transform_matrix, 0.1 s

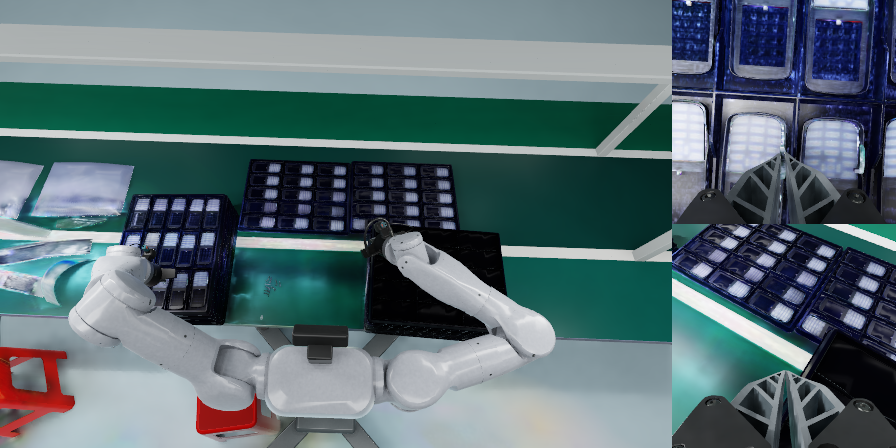R 418 -135 279, 53 29 -80, 48 -88 0, 0. L 293 519 187, 20 3 -98, 11 -99 -1, 3. Camera -80 -26 1338, 46 1 -89, 3 -100 1
right matrix: 0.700 0.481 0.528 0.418 0.385 -0.877 0.287 -0.135 0.601 0.002 -0.799 0.279; gripper: 0.000
left matrix: 0.975 0.105 0.198 0.293 0.102 -0.994 0.028 0.519 0.200 -0.007 -0.980 0.187; gripper: 0.003

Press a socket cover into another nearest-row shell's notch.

right matrix: 0.700 0.481 0.528 0.418 0.386 -0.877 0.287 -0.135 0.601 0.003 -0.799 0.279
left matrix: 0.975 0.106 0.197 0.292 0.104 -0.994 0.025 0.519 0.198 -0.004 -0.980 0.178; gripper: 0.000
